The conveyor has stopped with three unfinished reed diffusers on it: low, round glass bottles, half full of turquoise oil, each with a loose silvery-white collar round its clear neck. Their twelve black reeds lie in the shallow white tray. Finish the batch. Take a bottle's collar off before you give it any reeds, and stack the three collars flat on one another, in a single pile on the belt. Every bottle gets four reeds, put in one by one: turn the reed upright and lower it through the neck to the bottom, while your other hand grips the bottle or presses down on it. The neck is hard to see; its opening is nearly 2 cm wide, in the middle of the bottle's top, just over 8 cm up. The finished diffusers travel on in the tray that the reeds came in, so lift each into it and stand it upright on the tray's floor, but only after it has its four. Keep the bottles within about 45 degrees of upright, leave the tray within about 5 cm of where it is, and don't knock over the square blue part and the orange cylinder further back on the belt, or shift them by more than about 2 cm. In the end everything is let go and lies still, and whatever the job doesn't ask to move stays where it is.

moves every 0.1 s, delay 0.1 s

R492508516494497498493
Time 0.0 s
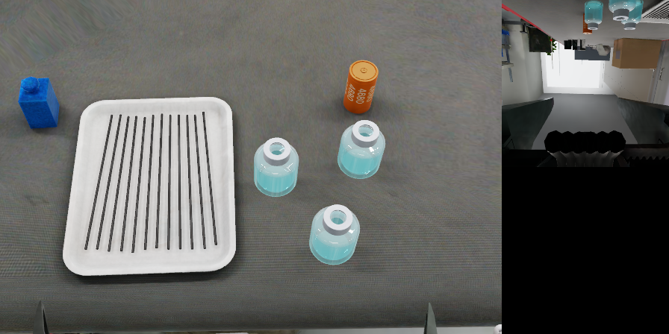C557 R553659313493506600400503493088 L430665316502510600400504502088

R483516531489493496493
R474520547481487493487
R470518557477483492490
R465522561472479491484
R464528558469478490489
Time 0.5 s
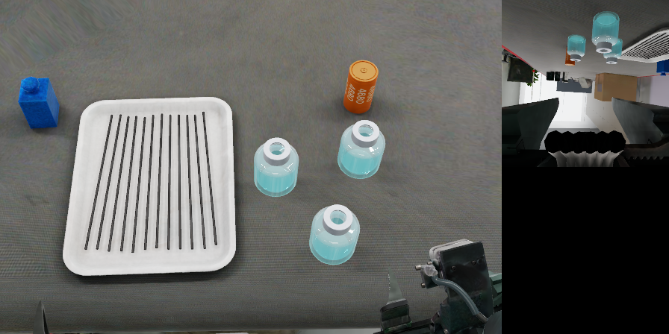C557 R541671335477544587405508471068 L430665316502510600400504502088

R465533555467478489494
R466538553466479489500
R472538540473484492500
R479535527479488494500
R489522511488493497500
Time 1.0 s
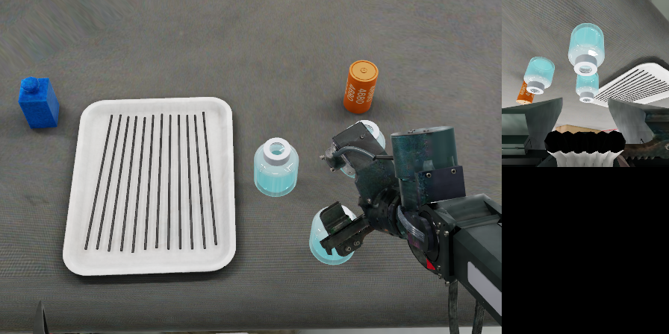C557 R527686359467580551418503443062 L430665316502510600400504502088

R495510502495497500500
R498503498
R498502499
R499502500
R499502500
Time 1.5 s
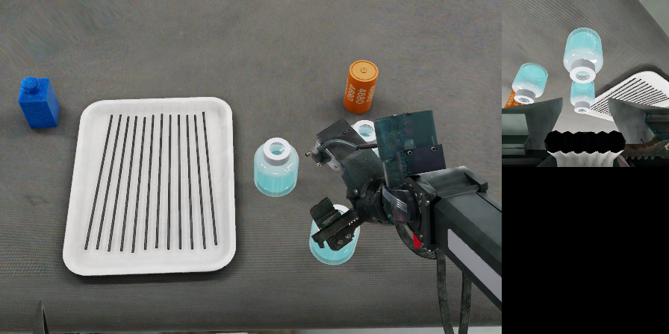C557 R526688359467582547419501441062 L430665316502510600400504502088

R499502500
R500502500
hold
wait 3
R502511502
R504522505
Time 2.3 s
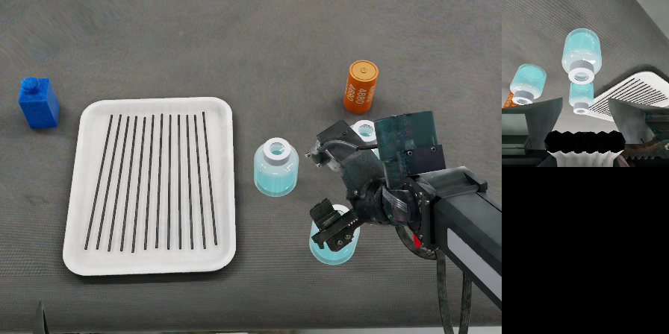C557 R526689359466581547419500441062 L430665316502510600400504502088

R504527504
R502524502
R500517502
R500514502
R500509501
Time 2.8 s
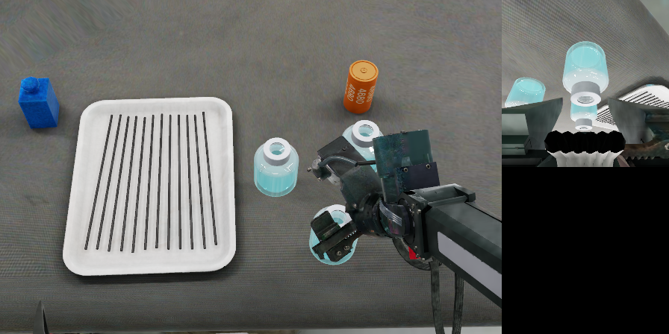C557 R527700361466582546419500441062 L430665316502510600400504502088

R500505500
R500502500500499499466
R500501499500499499466
R500501499500499499479
R501501499500500499489
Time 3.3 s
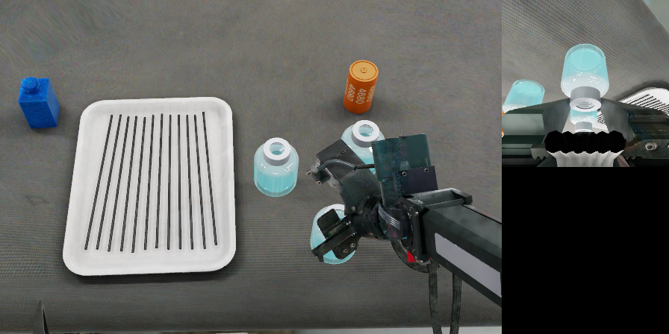C557 R527701361466582546419500441039 L430665316502510600400504502088

R501501499500500499489
R501501499500500500489
R500495499
R500490499
R500483499
R500478500
R500472500
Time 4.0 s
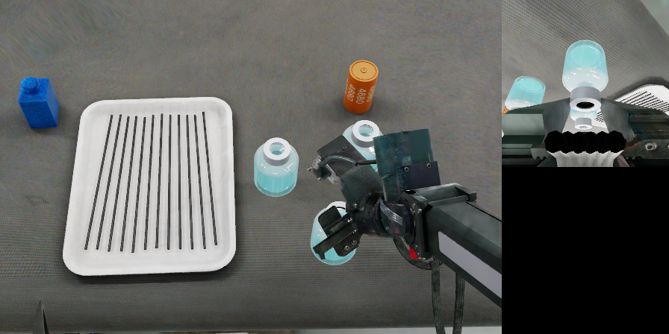C557 R527696360466582546420500441039 L430665316502510600400504502088

R500470500
R518487515499502500490
R536506530499503499490
R552522540499506499490
R553526542499506500490
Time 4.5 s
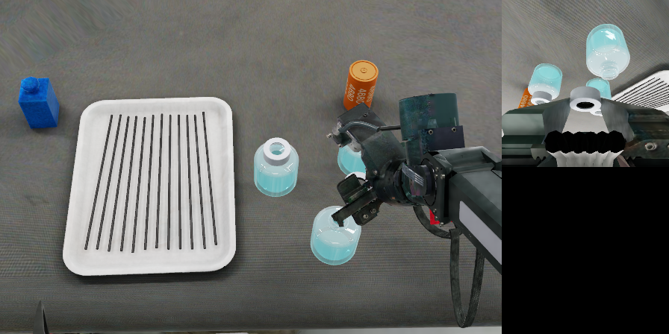C557 R538693371470582548416501445039 L430665316502510600400504502088

R551524545500505501490
R552524546500505501490
R552526545500505501490
R551528544500505501490
R537532531499504501490
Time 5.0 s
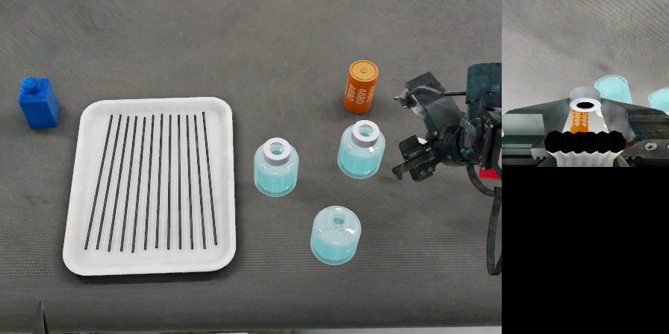C557 R564705395475582552411502454039 L430665316502510600400504502088

R522535518498502501490
R506523508
R499509503
R498499501
R498499501
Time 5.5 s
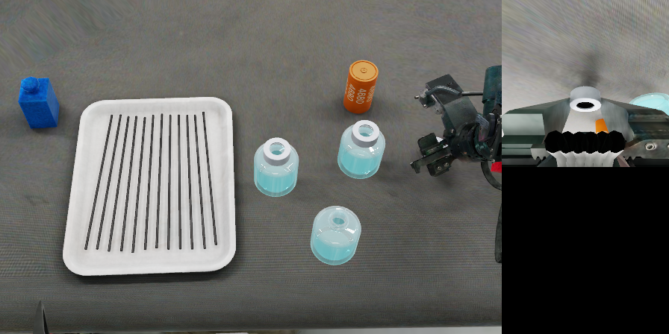C557 R570714399476583551410501456039 L430665316502510600400504502088

hold
hold
hold
hold
hold
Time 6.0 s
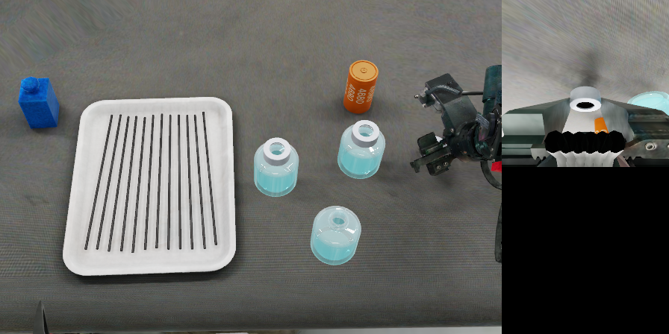C557 R570714399475582551410500456039 L430665316502510600400504502088

R501505500
R502509499
R502510500
R501509499
R500506499500500500523
R501503500500500500523
R501502500500500500516
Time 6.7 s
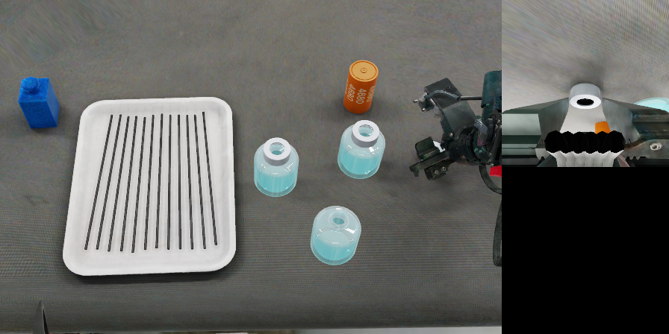C557 R570717399475582551410500456058 L430665316502510600400504502088

R500502499
hold
hold
hold
R501490499
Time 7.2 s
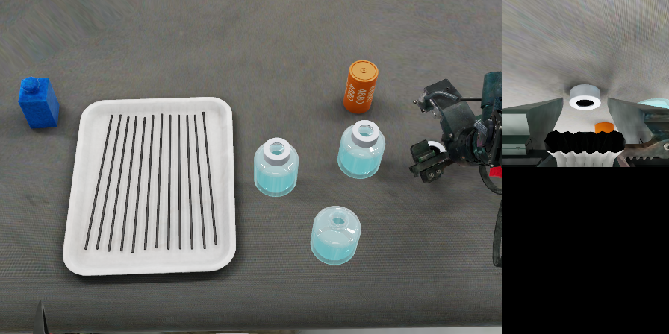C557 R570717399475582551410500456061 L430665316502510600400504502088

R501478499
R498458497500499500500
R496442497501497500500
R484441484501494500500
R474449471500493500500
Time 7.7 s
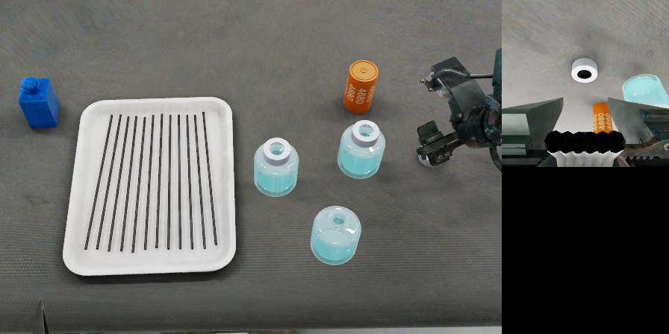C557 R569699398474582552412501453061 L430665316502510600400504502088

R457461471499492501500
R446468479499492501500
R444481502499492500500
R447492520499494500500
R469515518498497500500
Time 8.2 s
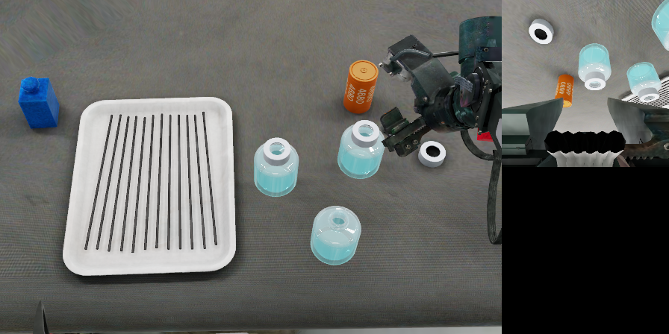C557 R545684394466580549420502441061 L430665316502510600400504502088

R488532506497499499500
R501524501
R502508502
R502498503
R501498502
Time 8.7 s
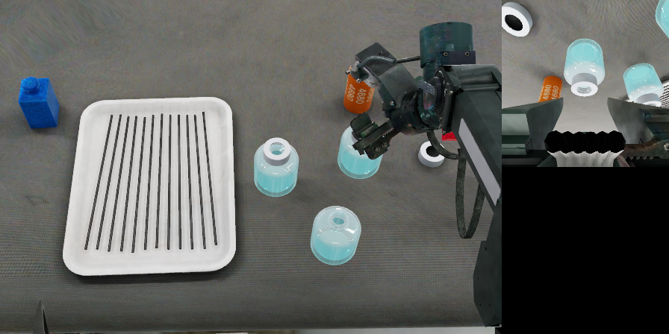C557 R542693395465582546420500439061 L430665316502510600400504502088

R501498501
R501498501
hold
hold
hold
